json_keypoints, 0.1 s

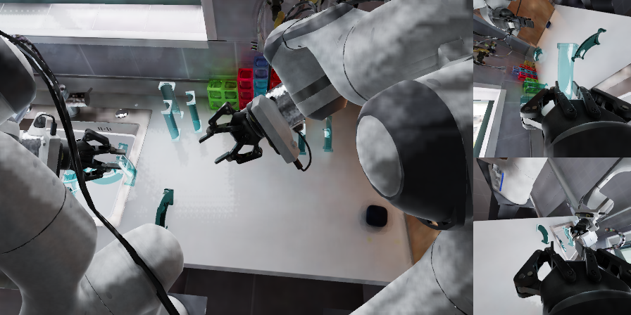R 350 136 412, -34 82 -46, 45 57 69, 56. L 368 386 316, 25 -83 -50, -59 28 -76, 37. Camera -106 -12 1117, 53 11 -84, 10 -99 -6
{"right": {"points": [390.7, 37.4, 466.5, 333.0, 114.6, 385.5, 367.3, 157.7, 437.9]}, "left": {"points": [338.1, 485.1, 376.4, 351.3, 393.6, 294.6, 385.0, 377.6, 338.2]}}

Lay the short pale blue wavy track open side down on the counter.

{"right": {"points": [398.5, 44.0, 446.5, 338.7, 132.7, 380.2, 378.8, 167.7, 434.5]}, "left": {"points": [322.7, 448.2, 373.4, 354.0, 340.3, 330.0, 366.6, 339.6, 345.6]}}
